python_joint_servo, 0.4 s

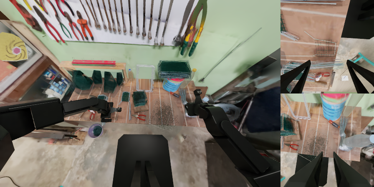R joints 14 34 15 -117 -26 -22 61, 417 -274 235, 53 4 -85, 8 -100 1, 29. L joints 36 -45 -86 81 28 -30 -47, 404 267 83, -1 2 -100, -100 -8 1, 98. Torso joints 0. Base. Camera 218 23 733, 50 1 -86, 1 -100 -1
right.servo_j([0.247, 0.590, 0.263, -2.048, -0.455, -0.383, 1.056])
right.gripper.move(0.029)
left.servo_j([0.630, -0.784, -1.495, 1.405, 0.481, -0.519, -0.817])
left.gripper.move(0.098)
torso.move(0.000)
base.move(0.000, 0.000, 0.000)

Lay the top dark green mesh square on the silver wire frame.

right.gripper.move(0.030)
left.servo_j([0.658, -0.840, -1.475, 1.523, 0.525, -0.526, -0.874])
left.gripper.move(0.099)
